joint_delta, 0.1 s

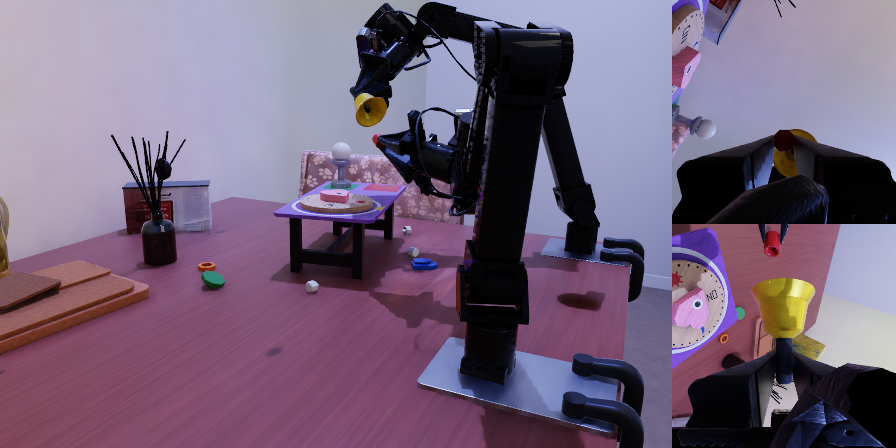R joints 27 110 124 -59 -43 42, 360 17 330, 14 84 -52, -15 54 83, 15. L joints -63 79 21 75 -52 70, 268 91 250, 97 -14 19, -8 55 83, 17. Camera -182 944 362, 52 -81 -25, -84 -54 0

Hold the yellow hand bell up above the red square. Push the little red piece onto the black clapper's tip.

R501502504492494505485 L465532574518429569483
